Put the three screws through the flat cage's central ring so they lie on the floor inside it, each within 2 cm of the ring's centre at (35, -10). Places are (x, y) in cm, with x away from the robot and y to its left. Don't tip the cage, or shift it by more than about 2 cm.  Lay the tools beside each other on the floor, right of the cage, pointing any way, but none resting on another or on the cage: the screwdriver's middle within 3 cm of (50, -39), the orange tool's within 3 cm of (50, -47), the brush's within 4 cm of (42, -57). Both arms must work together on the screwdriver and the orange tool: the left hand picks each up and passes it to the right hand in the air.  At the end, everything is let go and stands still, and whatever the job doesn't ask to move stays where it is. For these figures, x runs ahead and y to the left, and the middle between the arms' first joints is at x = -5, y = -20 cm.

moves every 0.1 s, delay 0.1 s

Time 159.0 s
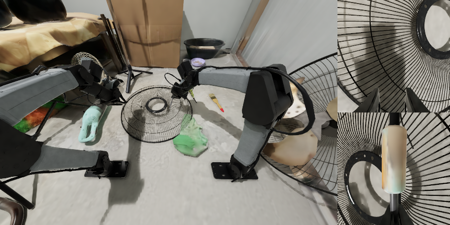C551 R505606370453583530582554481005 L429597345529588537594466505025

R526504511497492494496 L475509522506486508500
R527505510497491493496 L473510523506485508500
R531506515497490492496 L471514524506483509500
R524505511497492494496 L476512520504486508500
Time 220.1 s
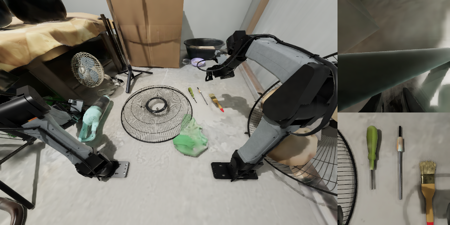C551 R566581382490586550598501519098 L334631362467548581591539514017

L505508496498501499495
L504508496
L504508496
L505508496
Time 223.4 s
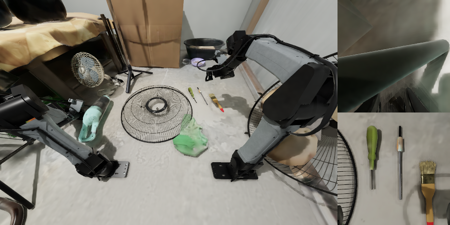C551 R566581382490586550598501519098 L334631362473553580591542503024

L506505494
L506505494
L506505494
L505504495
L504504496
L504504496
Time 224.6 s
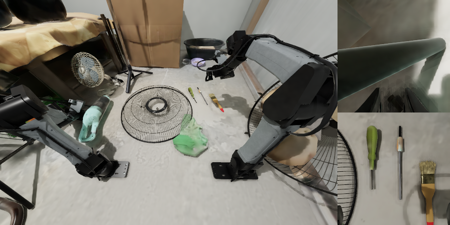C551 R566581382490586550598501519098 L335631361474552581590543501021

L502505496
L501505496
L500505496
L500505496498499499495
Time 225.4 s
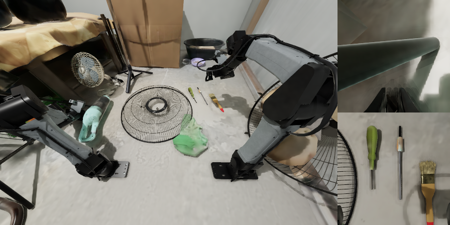C551 R566581382490586550598501519098 L336632361476553581590543500012

L498504497
L499504498
L499504498
L499504498
L499504498
L499504498
L499504498
L499504498
L499504498
L499504498
L499504498
L499504498
L499504498
L499504498
L499504498
L499504498
L499504498
L498504498
L498504498
L497504498
L496504498
L496504498
L496504498
L496505498
L496505498
L496505498
L496505498
L496505498499498499495
L496505498499498499495
L497506498
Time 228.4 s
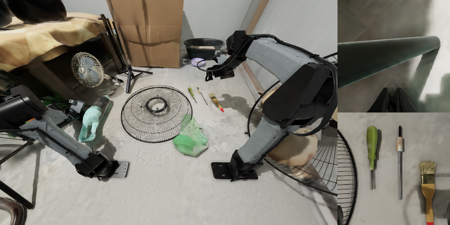C551 R566581382490586550598501519098 L335631361476552582590543499005

L497507498
L497507498
L497507498
L497507498
L497507498
L497507498
L497507498
L497507498
L497507498498498499495
L497507498498498499495
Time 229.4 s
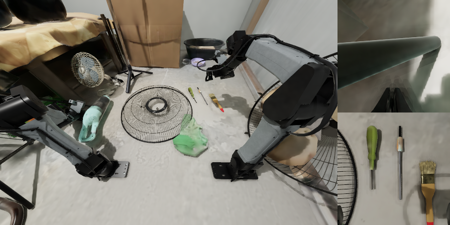C551 R566581382490586550598501519098 L335631361476552582590543499000

L498508498498498498500
L498508498498498498500
L497508498498498498500
L497507498498498499506
L498508498498498498500
L498508498498498498500
L498508498498498498500
L498508498498498498500
L498508498498498498500
L498508498498498498500
L498508498498498498500
L498508498498498498500
L498508498498498498500
L501507498500500498500
L504505497501502497500
L505506496502502495500
L506506495503502494500
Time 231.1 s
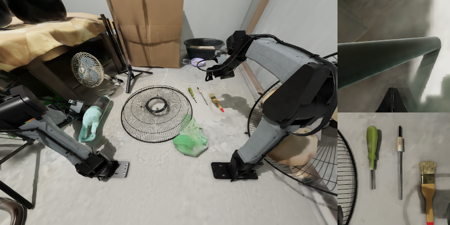C551 R566581382490586550598501519098 L336631361477551583591542499000

L506506496503502493500
L505506497504502493500
L505505498504501492500
L505505498505501492500
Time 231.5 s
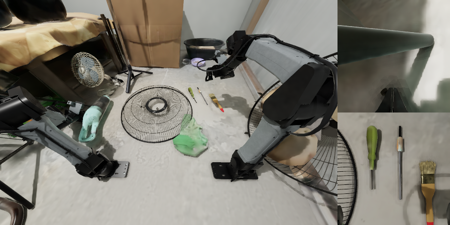C551 R566581382490586550598501519098 L336632359481550584592539498000

L505505498505501492500
L505504498505502492500
L505504499505502493500
L505504500504502493500
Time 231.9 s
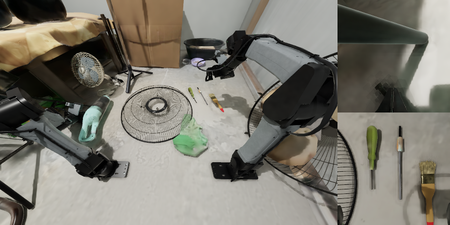C551 R566581382490586550598501519098 L338632358485549586595532499000

L505503500504502493500
L505502500504502492500
L506502500505502492500
L506502500505502492500
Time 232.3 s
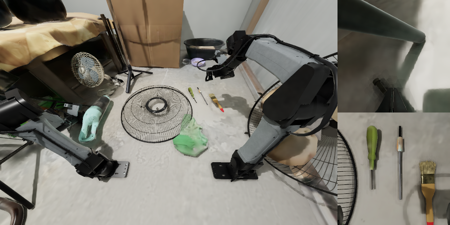C551 R566581382490586550598501519098 L338632357487547587596528499000

L507502500505503492500
L507502500505503492500
L507502500505503492500
L507502501505503492500
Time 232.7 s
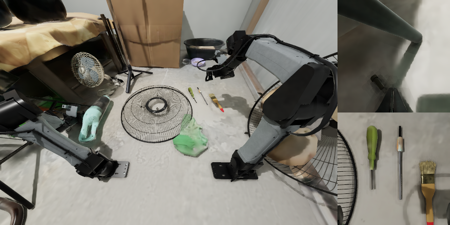C551 R566581382490586550598501519098 L339632356491545589597522499000

L508502501504503492500
L508502501504503492500
L508502500504503492500
L508502500505503491500
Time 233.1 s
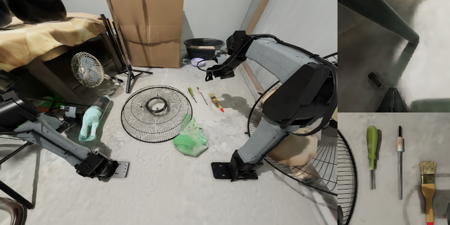C551 R566581382490586550598501519098 L339633355494543590599517498000

L508502500505503491500
L508502500505502492500
L508502500504502493500
L507503501503502494500
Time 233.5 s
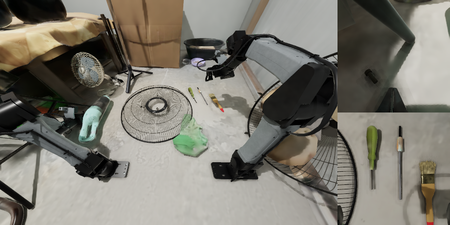C551 R566581382490586550598501519098 L340633354497541591599511498000

L505503502502502495500
L505503503502502496500
L504503503502502497500
L504503503502501497500
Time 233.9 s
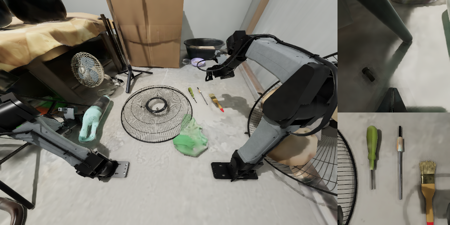C551 R566581382490586550598501519098 L341633354499540592600508498000

L504503503
L504503503
L504503503
L503503503
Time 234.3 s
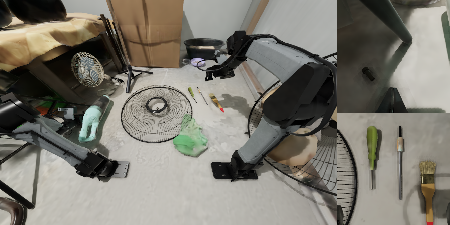C551 R566581382490586550598501519098 L341633354499539592600507498000

L503503503
L503503503
L500502502498500502500
L496501500496498504500
L495500501494498507500
L493499503493497509500
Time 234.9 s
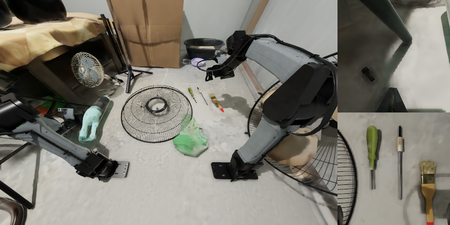C551 R566581382490586550598501519098 L341633354499539592600508498000

L491498504492497511514
L489497505492496513505
L488497507492496514500
L489496508492496515500
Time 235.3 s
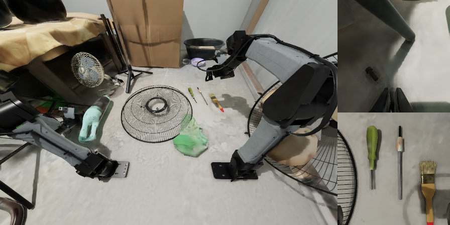C551 R566581382490586550598501519098 L340633354496544590599514498000

L485495508491495517512
L484494508492494517513
L485494509492494517514
L487494510492495517507
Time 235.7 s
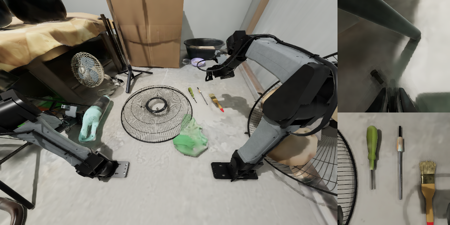C551 R566581382490586550598501519098 L338632355488548587597525500015

L487494510492495517510
L488494510493496516506
L489494510494496515505
L491495510494496514500
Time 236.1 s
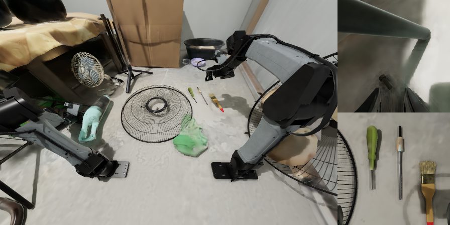C551 R566581382490586550598501519098 L337631357480551584593536500024

L492495509495497513500
L493495508496498511500
L494496507497498508500
L495498506498498507500
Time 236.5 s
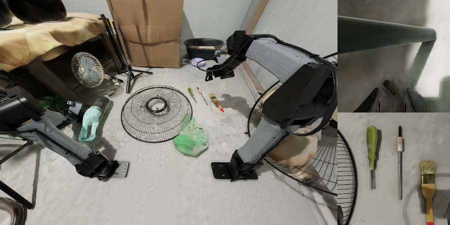C551 R566581382490586550598501519098 L336631358475552582591542500025

L495499505498498506500
L496500504499499505500
L497502503499499504500
L498504503499499504500
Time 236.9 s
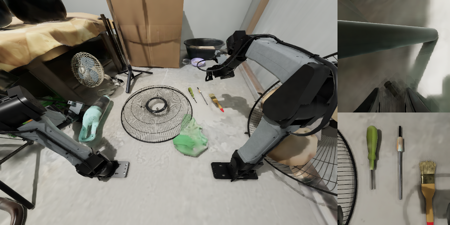C551 R566581382490586550598501519098 L336631358474552581590544500025

L498504503499499504500
L498504503499499504500
L498504503498499503500
L498504503498499503500
L498504503498499503500
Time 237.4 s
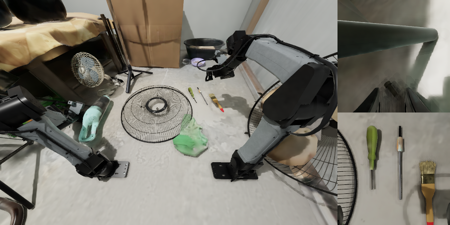C551 R566581382490586550598501519098 L336631358474552581590544500025

L498504503498499503500
L498504503498499503500
L498504503498499503500
L498504503498499503500
L498504503498499503500
L498502503498499503500
L498499503498499503500
L497499504498499503500
L495498506498499503500
L495498506499499503500
L495498506499499503500
L495499506499499504500
L495499506499499504500
L495500506499499504500
L495501506499499504500
L495502505499499503500
L496503504499499503500
L495504504498499503500
L494504504498499503500
L494505504498499503495
L493505504499499503495
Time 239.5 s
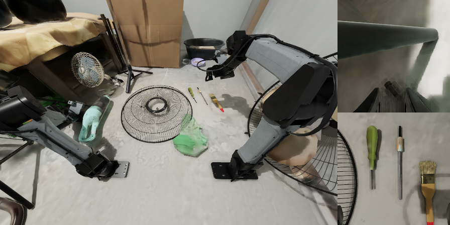C551 R566581382490586550598501519098 L336631358474552581590544500024

L493505504499499503494
L492504504499499503500
L492504504499499503500
L492504504498499503500
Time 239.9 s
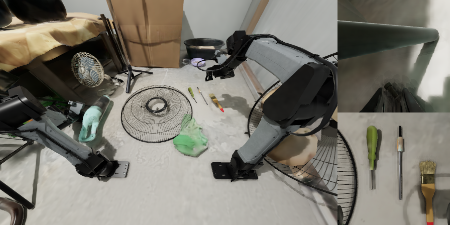C551 R566581382490586550598501519098 L335631359474551582589545500018

L493504504498499503495
L494504503498499503495
L494504503498498502495
L493503503498498502500
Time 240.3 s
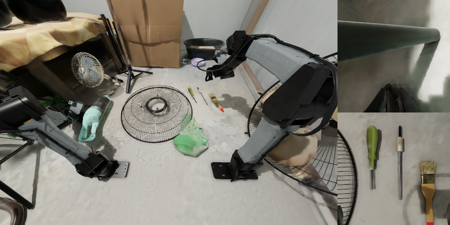C551 R566581382490586550598501519098 L335632359475552582589545499012

L493503503499498502500
L493503503499498503500
L493503503499498503500
L493503502499498502500
L494504502498498502500
L493504502498498502500
L493504502499498502500
L493503503499498503500
L493503503499498503500
L493503502499498502500
L493504502498498502500
L494504502498498502500
L493504502498498502500
L493503503499498503500
L493503503499498503500
L493503503499498503500
L493504502498498502500
L494504502498498502500
L495504503498498502500
L496502504499498502500
L496502505498498503500
L495502506498497503500
L494502506498497504500
L494502507498497504500
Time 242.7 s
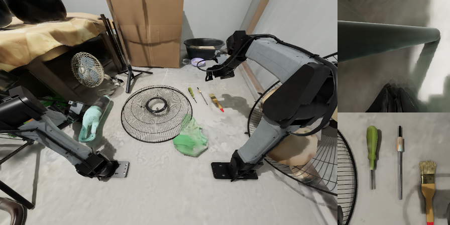C551 R566581382490586550598501519098 L335632359474552582589545500011

L495502507498497504500
L495502507498497504500
L494503506498497504500
L493503505498497503500
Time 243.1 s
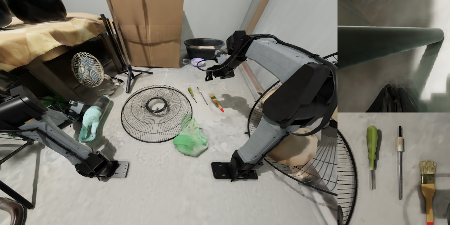C551 R566581382490586550598501519098 L335632360472552581588547501011

L493503505498497503500
L492503505497497503500
L491503504497497504500
L491503504497497504500
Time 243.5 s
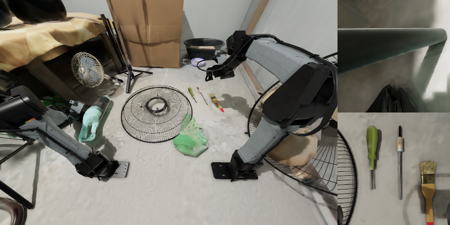C551 R566581382490586550598501519098 L334632360471552580588548501011

L491503503497497503500
L490503503497497503500
L490503503498497503500
L490503503498497503500
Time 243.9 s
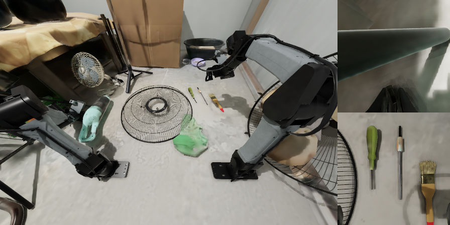C551 R566581382490586550598501519098 L333632360470553579588548501011

L492503502498498503500
L492503503498498503500
L493503503498498503500
L493503503498498503500
L493503503498498503500
L493503502498498502500
L493503503498498502500
L493503503498498502500
L494503503498498503500
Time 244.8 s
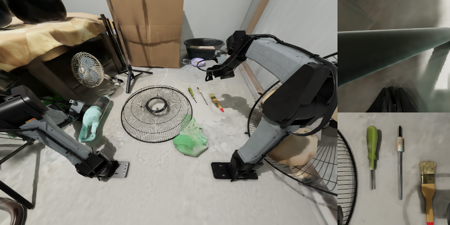C551 R566581382490586550598501519098 L333632360470553579587549501011

L494503503498498503500
L494503503498498503500
L493503502498497503500
L492503502498496503500
L492503502497496504500
L492503503497495505500
L493503504496494505500
L494502505496494505500
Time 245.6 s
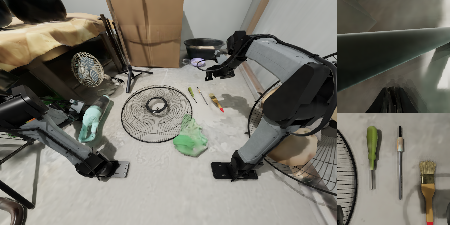C551 R566581382490586550598501519098 L332632361467553578586550502011

L496503505496495505500
L497502506496495504500
L498503506497496503500
L498502507497496503500
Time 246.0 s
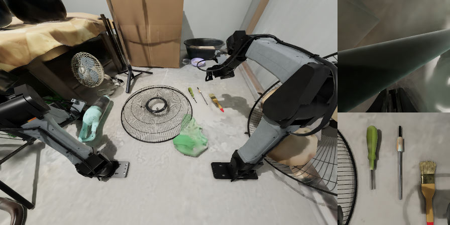C551 R566581382490586550598501519098 L332632361463554576584553504011

L499502507497497502500
L499503508498497502500
L499503507
L499503506
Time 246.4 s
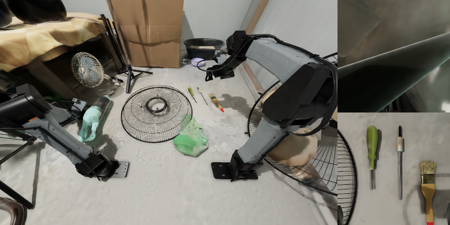C551 R566581382490586550598501519098 L331632362459554574583556505011

L500503506
L500503506
L500503506
L500503506
L500503506
L500503506
L500503506
L500503506
L500503506
L500503506
L500504506
L500504506499499499500
L501504506
L501505506500499498500
L501505506
L501505506500500497500
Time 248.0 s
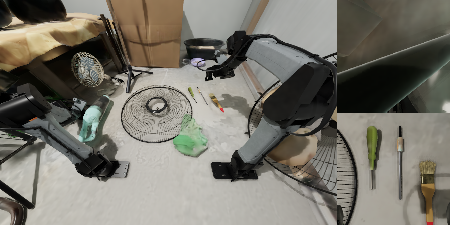C551 R566581382490586550598501519098 L331632362459554573583556506011

L501505506
L502505506
L501506505
L502506505
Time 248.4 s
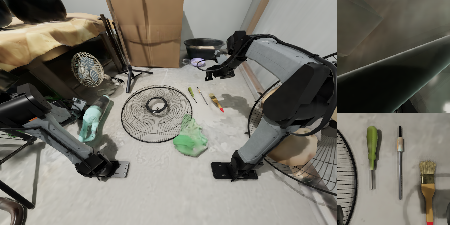C551 R566581382490586550598501519098 L331632362459554573583555506011

L502506505499500498495
L501506505499500498495
L501505505
L501504505
L501504505
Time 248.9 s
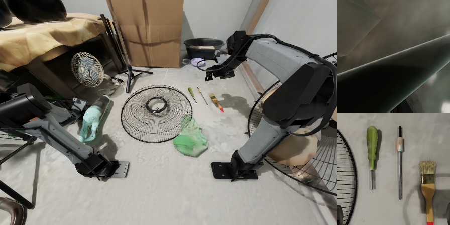C551 R566581382490586550598501519098 L331632362459555573583555505006

L500505505
L500504505500500498506
L501504505
L501504505
L501504505
L500504505
L501504505
L501504505
L501504505
L500504505
L501504505
L501504505
L501504505
L500504505
L501504505
L501504505
L501504505
L501504505
L500504505
L500504505
L500504505
L501504505
L501505505
L501505505
L501504505
L501504505
L501503503500500499500
L502502501500500500500
L504501500501503499500
L507499500502506497500
L510498498503508496500
L511498495504510494500
L512497493504510493500
L513496491504510491500
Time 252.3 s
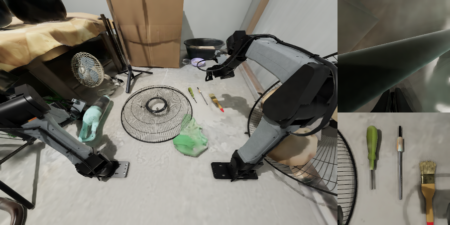C551 R566581382490586550598501519098 L332632361465553577585552502006

L513495489504509490500
L514495487503509488500
L514495485503507487500
L513495484503506485500
